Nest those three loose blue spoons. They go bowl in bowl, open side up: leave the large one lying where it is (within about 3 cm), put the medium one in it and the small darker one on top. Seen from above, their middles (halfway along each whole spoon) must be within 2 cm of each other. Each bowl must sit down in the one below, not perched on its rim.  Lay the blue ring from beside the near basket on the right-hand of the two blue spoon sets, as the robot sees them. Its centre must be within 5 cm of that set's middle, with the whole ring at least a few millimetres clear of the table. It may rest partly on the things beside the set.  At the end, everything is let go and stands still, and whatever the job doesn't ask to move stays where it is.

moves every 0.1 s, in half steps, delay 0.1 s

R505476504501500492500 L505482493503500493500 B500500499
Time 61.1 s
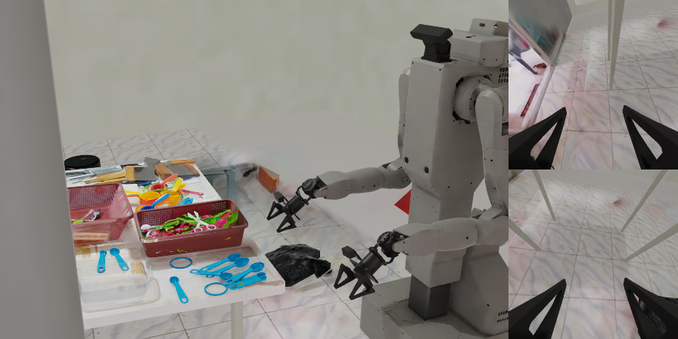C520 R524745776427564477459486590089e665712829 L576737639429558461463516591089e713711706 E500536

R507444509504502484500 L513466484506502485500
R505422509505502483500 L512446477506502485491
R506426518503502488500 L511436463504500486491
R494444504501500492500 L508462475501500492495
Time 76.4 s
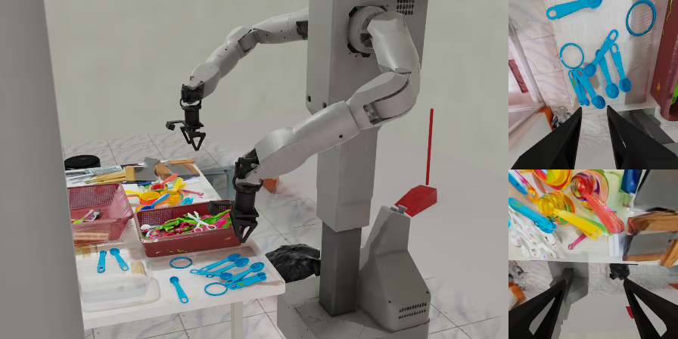C520 R443668798500600500462500593089e494580887 L496683623488599498477499597039e600581624 E509554

B518491500
B518491500
B518491500
B518491500
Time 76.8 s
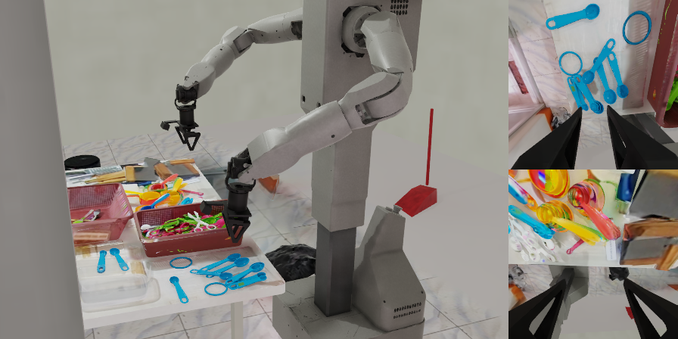C520 R438668798500600500462500593089e488580887 L491683624488599498477499597039e595581624 E509554

B518491500
B518491500
B518491500
B518491500
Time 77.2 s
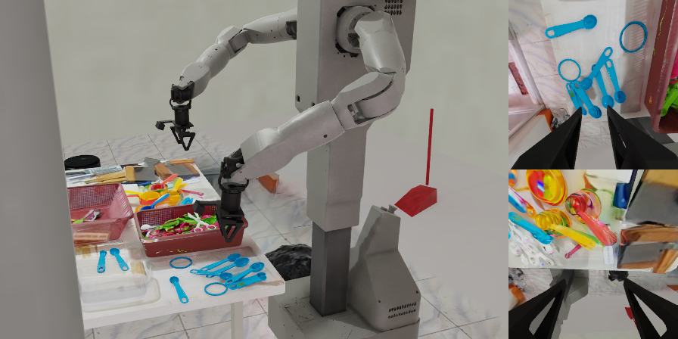C520 R433668798500600500462500593089e483580887 L486683624488599498477499597039e590581625 E509554

B518491500
B518491500
B518491500
B518491500
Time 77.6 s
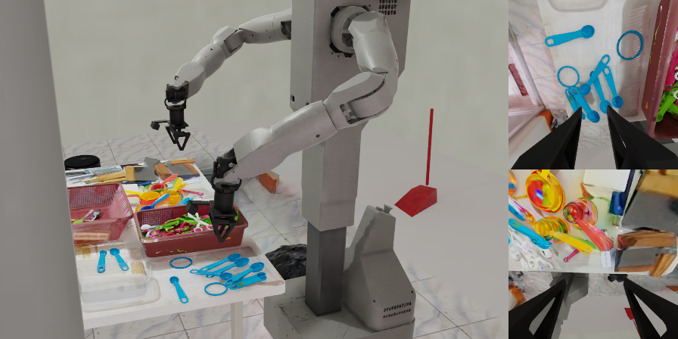C520 R428668798500600500462500593089e479580888 L481683624488599498477499597039e585581625 E509554

B518491500
B519491500
B514493500
B510496500
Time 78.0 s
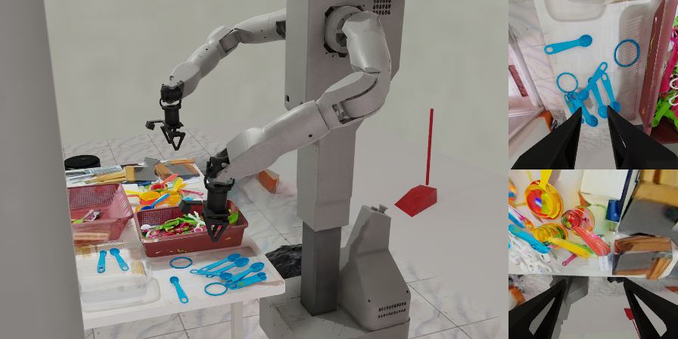C520 R423668799500600500462500593089e474580888 L476683624488599498477499597039e580581625 E509554

B505498500
hold
hold
hold
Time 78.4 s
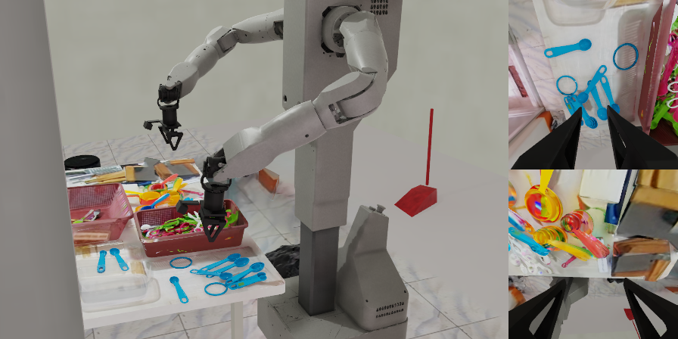C520 R422668799500600500462500593089e472580888 L475683624488599498477499597039e578581625 E509554

L500510500500514496494
L501524498501528491494
L501532494500532488500
L488522500502534489500
L475512494500534493500
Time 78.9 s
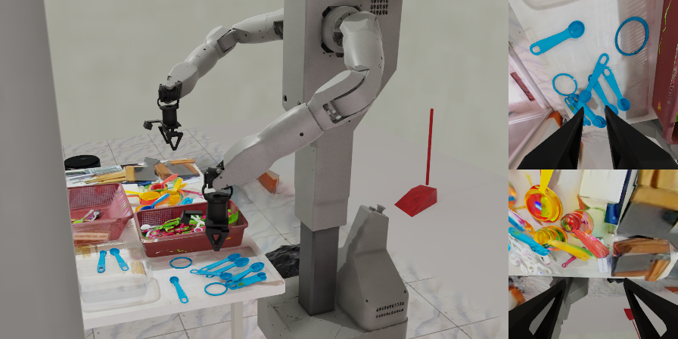C520 R422668799500600500462500593089e472580888 L479691624497600501496498600033e573580626 E509554

L476514493500534493500
L488526497501534491500
L489530498501534491500e463522519
L491532499502534489495e466528521
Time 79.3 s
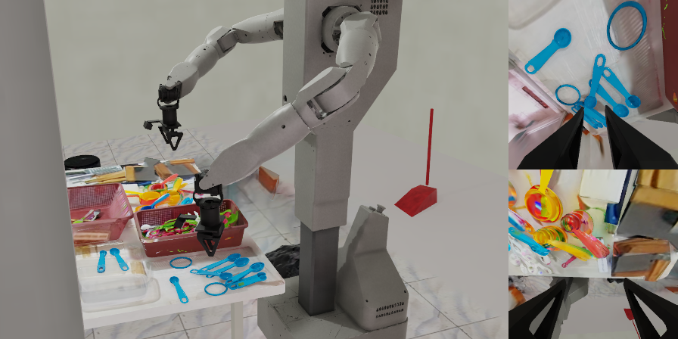C520 R422668799500600500462500593089e472580888 L476694622504600502520498598033e564579628 E509554

L499540502502532489495
L504538505500518493500
L494524506
L491516506e506536513
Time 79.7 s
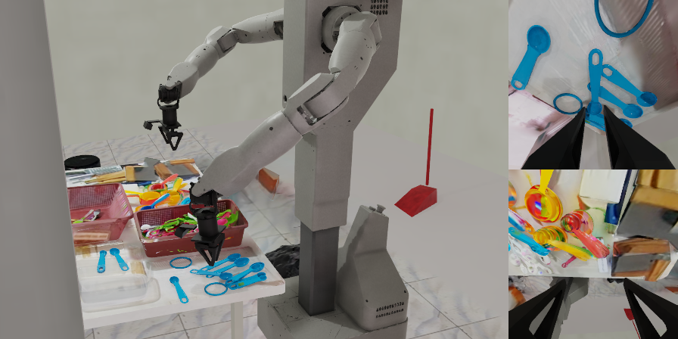C520 R422668799500600500462500593089e472580888 L477702621510599500536496593028e558583631 E509554

L497516501e513540513
L510524503
L526534504
L515526502
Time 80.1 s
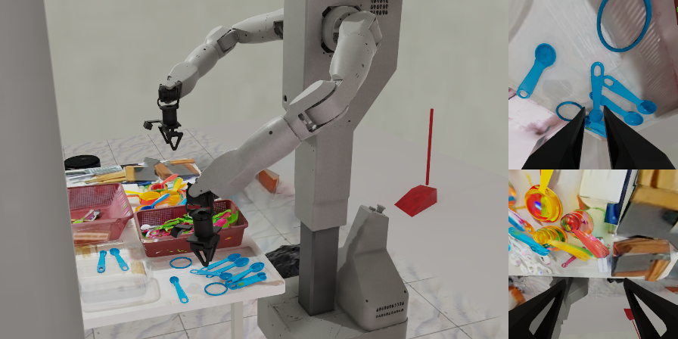C520 R422668799500600500462500593089e472580888 L474704622508600501536496593028e559588633 E509554

L500514500e509530512
L492504505e510526511
L502506508
L515510507
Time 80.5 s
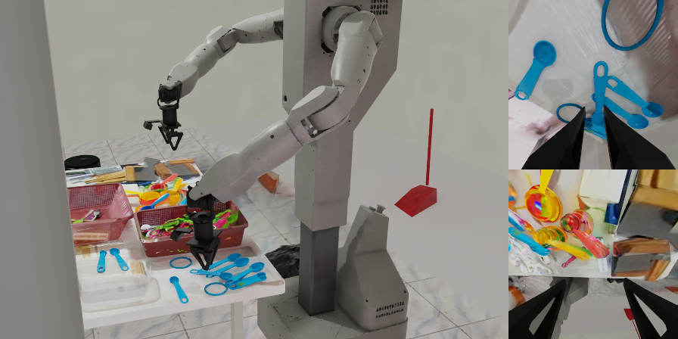C520 R422668799500600500462500593089e472580888 L473705621507600501536497593028e560592634 E509554

L512508503
hold
hold
hold
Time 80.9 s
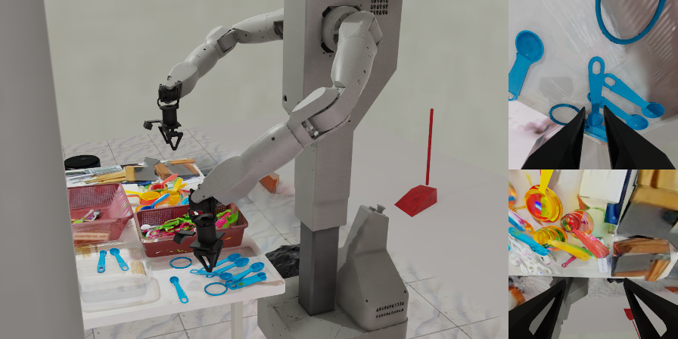C520 R422668799500600500462500593089e472580888 L475707622509600501536496593028e560593635 E509554

hold
L501502503
L501508505
L502508504500502500500
L504512505
L500514504e503522511
L498510503e504522512
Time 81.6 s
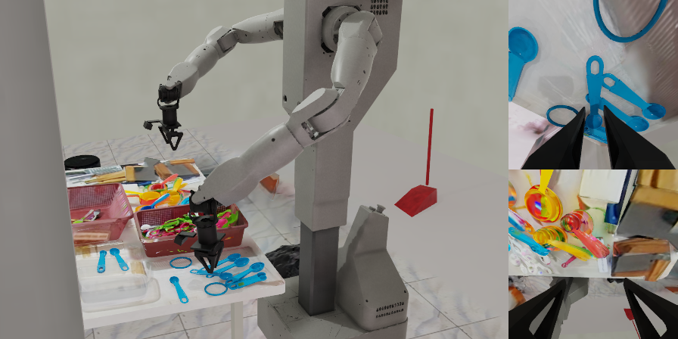C520 R422668799500600500462500593089e472580888 L476708622509600501536496593028e560594635 E509554

L508514507
L509514505
L502510501
L499508502
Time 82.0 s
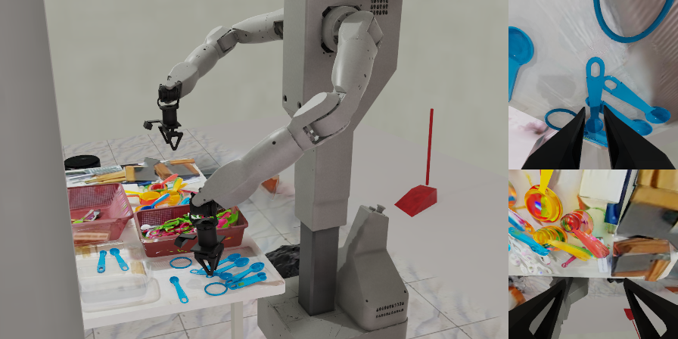C520 R422668799500600500462500593089e472580888 L476710622509600501536496593028e561597636 E509554

L498508503
L498510503
L498510503
L500510504
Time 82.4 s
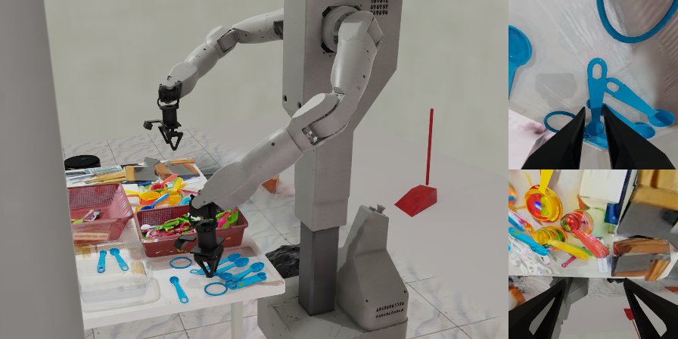C520 R422668799500600500462500593089e472580888 L475711622509600501536496593028e560598637 E509554

L500510504
L500500500
L500500500500500500500
hold
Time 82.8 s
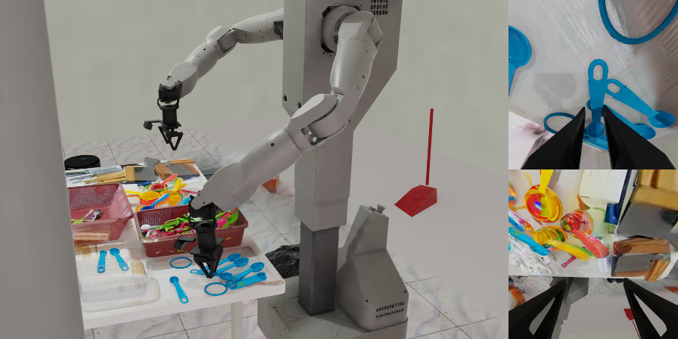C520 R422668799500600500462500593089e472580888 L475712622509600501536495593028e560598638 E509554

hold
L500502500500500500479
L500502500500500500479
L499502497497500501490
L502502497497502501494
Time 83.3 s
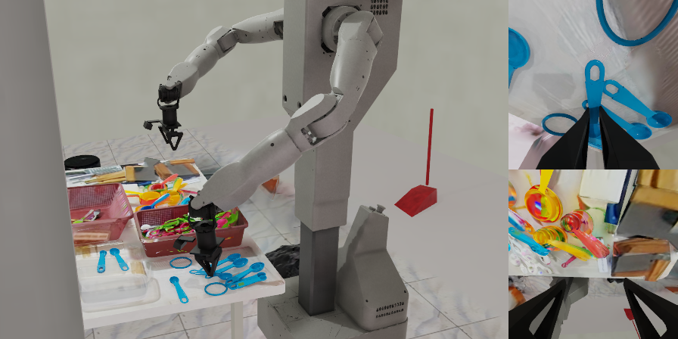C520 R422668799500600500462500593089e472580888 L475712622509600503535494593014e559598638 E509554

L501502498498502499494
L503502502500502500494
L502490501
L502480501
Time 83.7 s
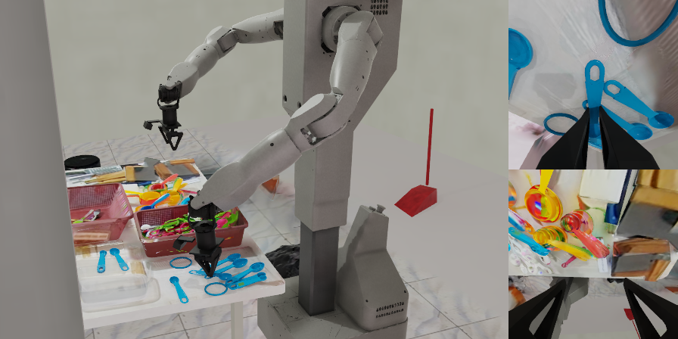C520 R422668799500600500462500593089e472580888 L475712622509600502536495593014e560598637 E509554

L502454501
L502428497
L497440489
L492464486
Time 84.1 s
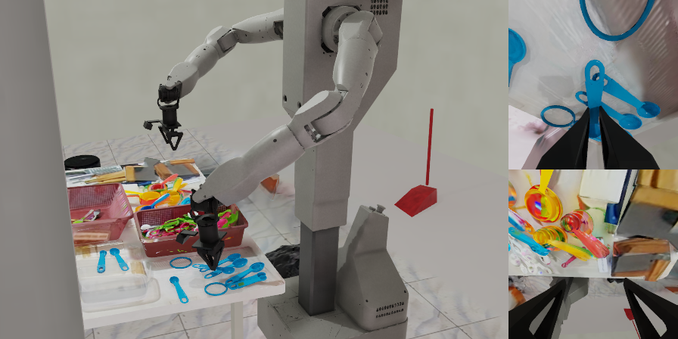C520 R422668799500600500462500593089e472580888 L477706624510599502537494593014e562595635 E509554

L498486492
L499494502
L501496503
L499494502
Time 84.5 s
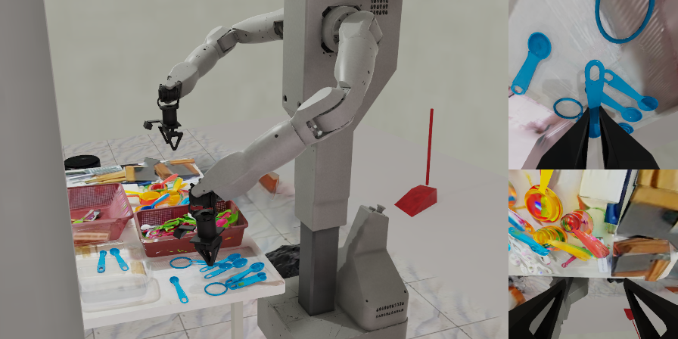C520 R422668799500600500462500593089e472580888 L475703621509600501536496593014e563593634 E509554

L499494502
L499494502
L499496502
hold
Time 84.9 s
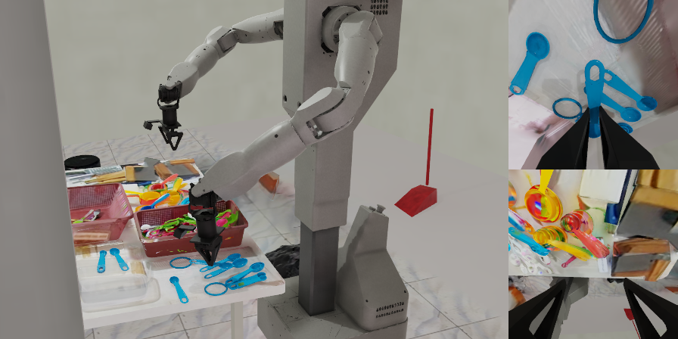C520 R422668799500600500462500593089e472580888 L475703622509600501536495593014e563593634 E509554

hold
L502496508500484500490
L506496518499468502490
L513502529500464500490
L514494523497460501490e472424476
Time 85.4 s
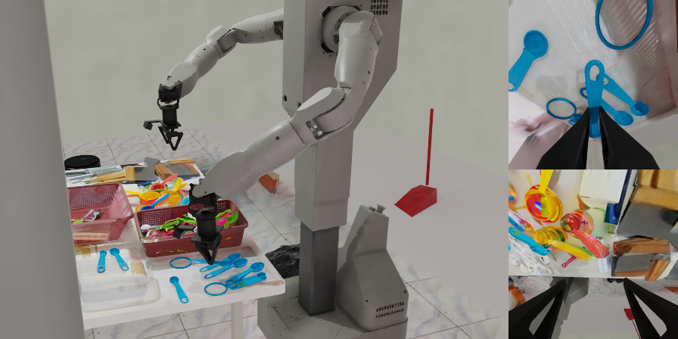C520 R422668799500600500462500593089e472580888 L477704626510599503526495596014e563592633 E509554

L494476517495452504490e480432479
L489468522496448507490e492448483
L504480528498444503490e506468487
L517488529498444499490e524494491
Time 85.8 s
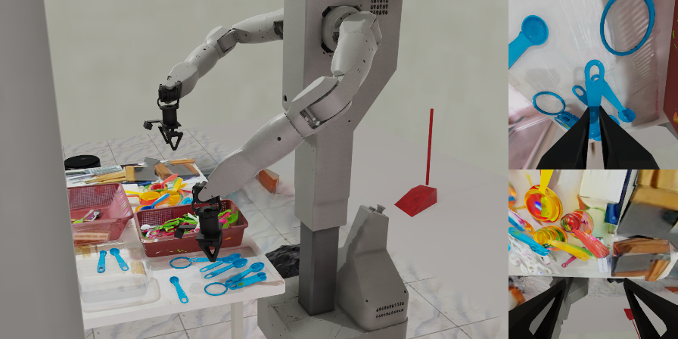C520 R422668799500600500462500593089e472580888 L476702629506600503505496600014e561585631 E509554

L525496532498444499490
L526500534500448500490e549532500
L527504537503452499490e550538502
L532512536501456498490
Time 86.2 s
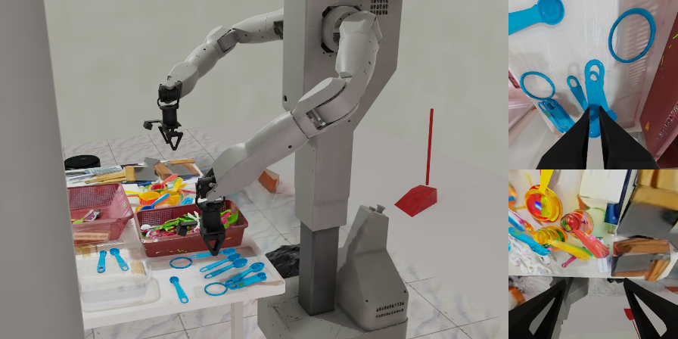C520 R422668799500600500462500593089e472580888 L477700634503600504473497596014e565586630 E509554

L529514522501476498490
L518512516500478500490
L505504510499470502490e522522506
L500498507499478502490e519522507
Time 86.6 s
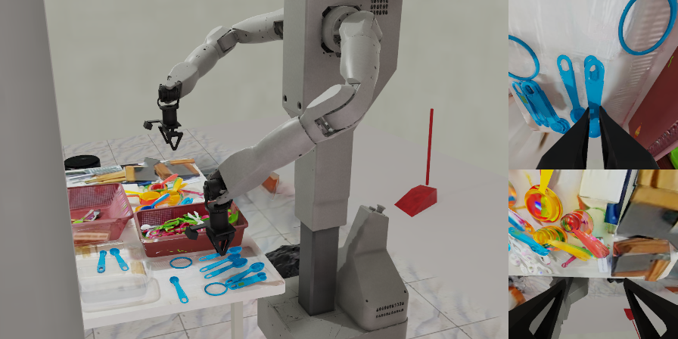C520 R422668799500600500462500593089e472580888 L481703639504600505453497588014e571590630 E509554

L506510509500490500490
L519524507499494497490
L511522505501494498490
L503514502500494500490
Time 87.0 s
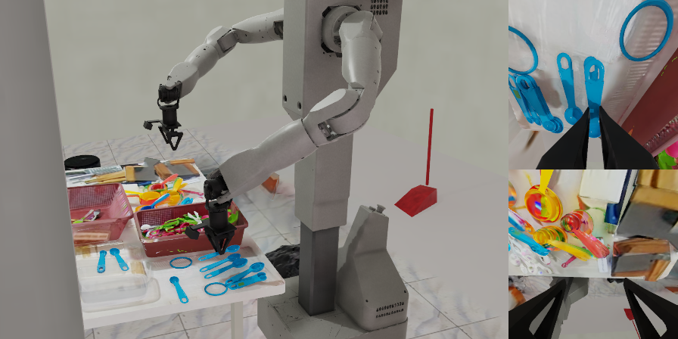C520 R422668799500600500462500593089e472580888 L481704640502600505446497584014e573593631 E509554

L500512500
L498506503
L496502502
hold
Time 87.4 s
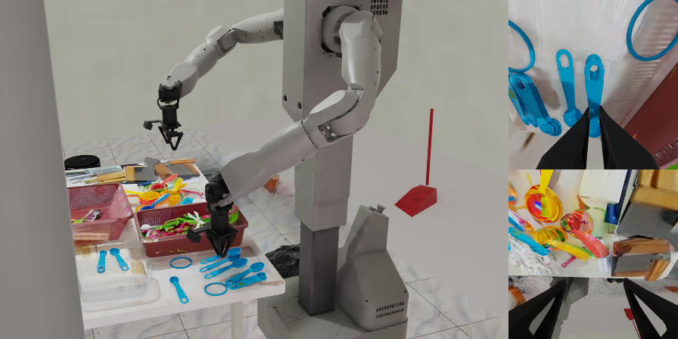C520 R422668799500600500462500593089e472580888 L482706640502600505445497583014e573594632 E509554

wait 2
L498506499500496500490
L498510496
L498508499
L497506501
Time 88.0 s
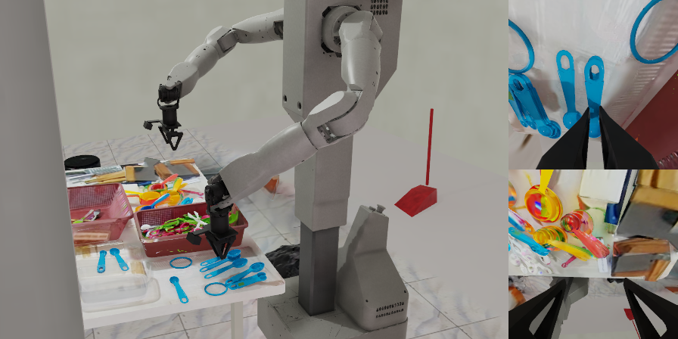C520 R422668799500600500462500593089e472580888 L482707639502600505443497582014e572595632 E509554

L497506501
L500508500e503512507
L500510500e505514508
L506510501500500500515
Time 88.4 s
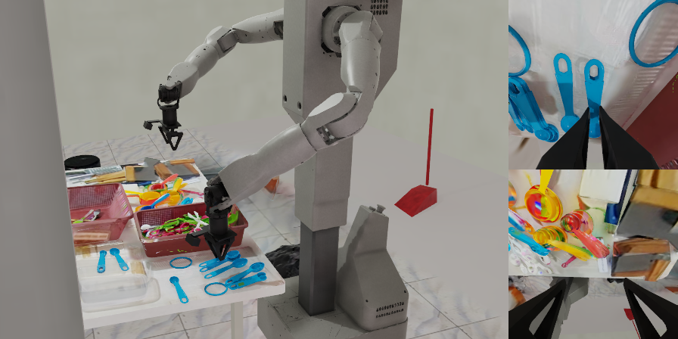C520 R422668799500600500462500593089e472580888 L480708639501600505442496582014e572596633 E509554

L506506501498500499515
L503500502498500499513
hold
hold
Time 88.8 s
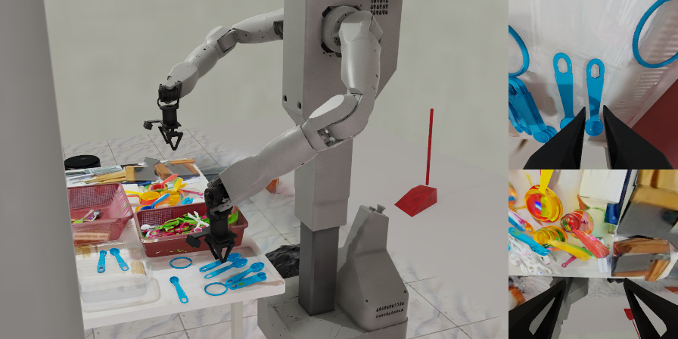C520 R422668799500600500462500593089e472580888 L481709639502600505442497581027e572597633 E509554

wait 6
L502504501496502502500
L501508503493504503500
L504510505495502501500
L504510505
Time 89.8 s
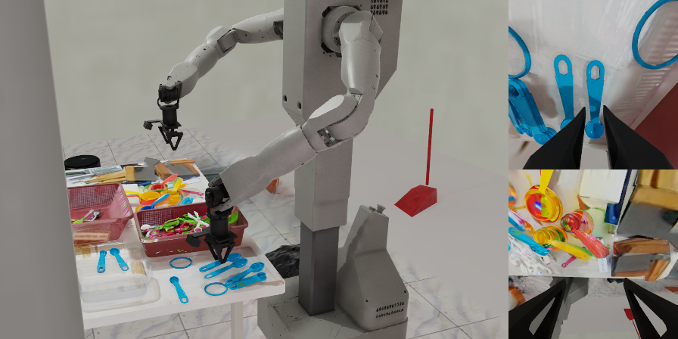C520 R422668799500600500462500593089e472580888 L481710639500600501443499582027e572598634 E509554

L502508501
L501506498
L501504498499500502480
L502502497499500502480
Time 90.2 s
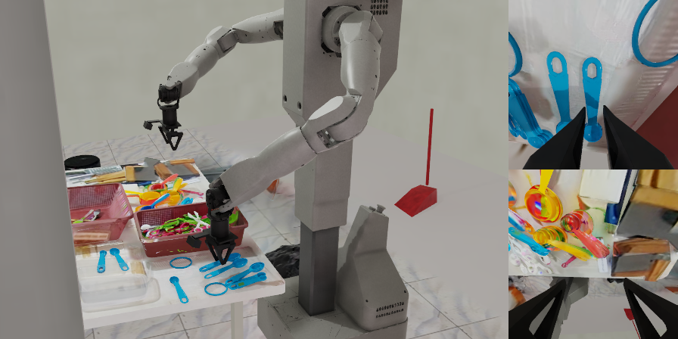C520 R422668799500600500462500593089e472580888 L481711640500600501443499582023e572598634 E509554

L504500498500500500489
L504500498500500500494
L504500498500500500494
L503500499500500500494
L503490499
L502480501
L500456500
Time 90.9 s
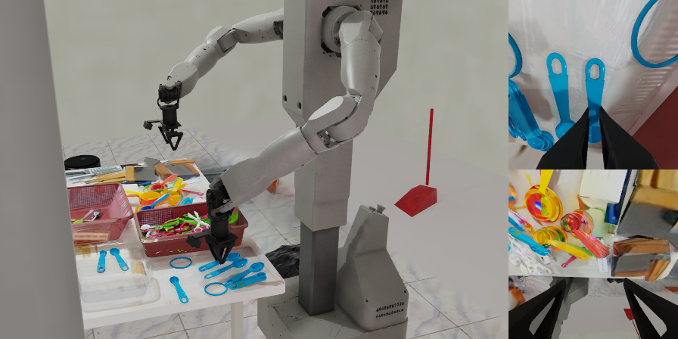C520 R422668799500600500462500593089e472580888 L481711641499600501444499583014e573598633 E509554

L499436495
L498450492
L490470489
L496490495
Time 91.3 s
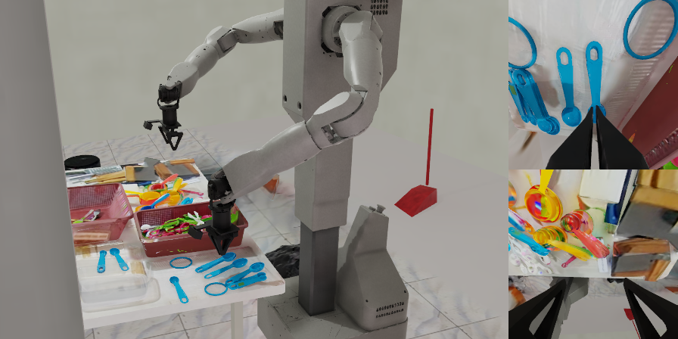C520 R422668799500600500462500593089e472580888 L481703640499600500443499582004e575595632 E509554

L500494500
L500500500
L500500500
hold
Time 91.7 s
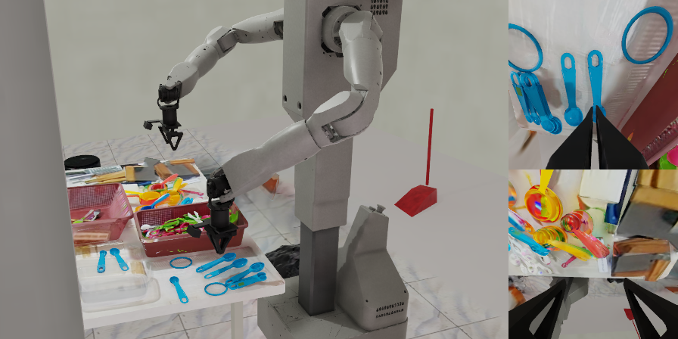C520 R422668799500600500462500593089e472580888 L481703640499600500443499582004e575595631 E509554

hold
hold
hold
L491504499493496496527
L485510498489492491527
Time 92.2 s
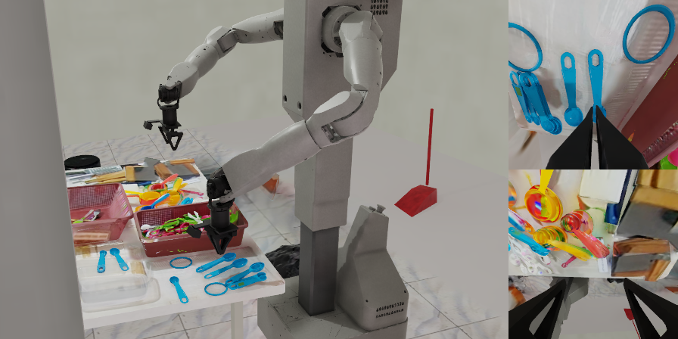C520 R422668799500600500462500593089e472580888 L481704639500600499443501582010e574595632 E509554

L479514504489492491516
L476516509490494494500
L485508505495496497500
L492508502
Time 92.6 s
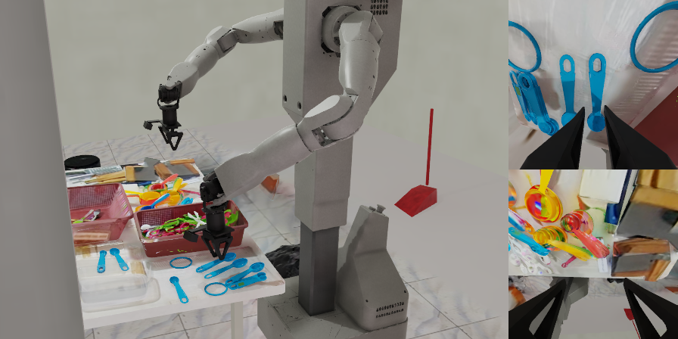C520 R422668799500600500462500593089e472580888 L479708640507599492440510579030e569598635 E509554

L497508498
L501510491
L500510496
L498510499
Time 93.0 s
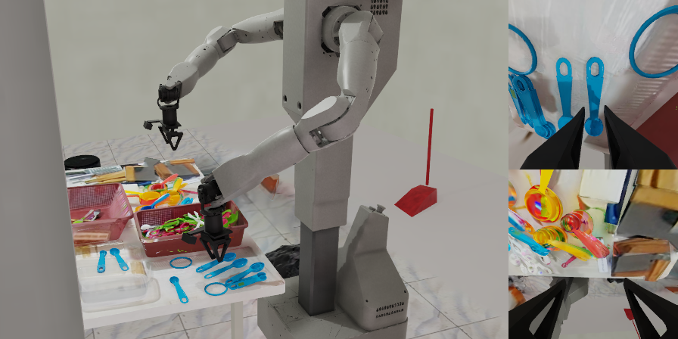C520 R422668799500600500462500593089e472580888 L478709639507600493439510579030e567599636 E509554

L499512502
L499510502
L500504500497500501479
L500500500497500501479
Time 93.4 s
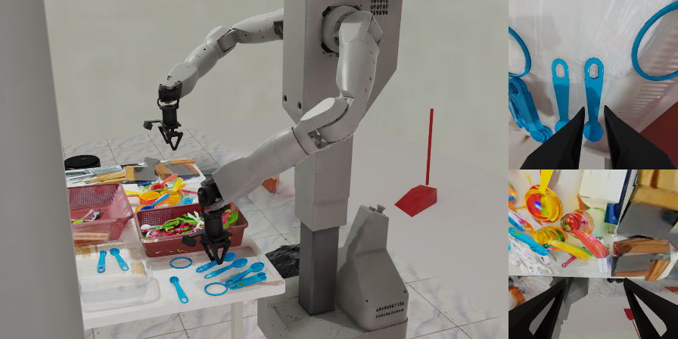C520 R422668799500600500462500593089e472580888 L478711640507600493439510579026e567600636 E509554

L498498499500500500488
L499498497500500500495
L498496499500500500495
L498496499500500500495
L500498500500500500505
L500498500
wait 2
L500494500
L500492500
L500488500
L501482498
